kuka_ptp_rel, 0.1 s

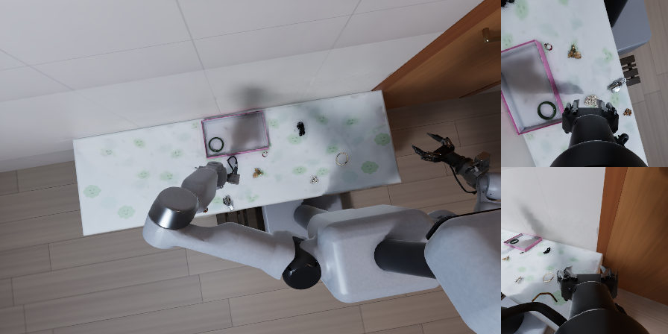R joints -120 58 82 114 31 -20 -51, 288 -438 231, 71 33 -62, 40 -92 -3, 88. L joints 121 33 -28 -107 -18 7 20, 277 421 67, 0 1 -100, -96 29 0, 53. Camera 212 297 1284, 8 -2 -100, -17 -99 0

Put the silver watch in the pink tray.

L: PTP_REL {A1 -0.46, A2 0.01, A3 1.18, A4 -0.71, A5 1.59, A6 -0.21, A7 -0.65}
L: GRIP(53.4)
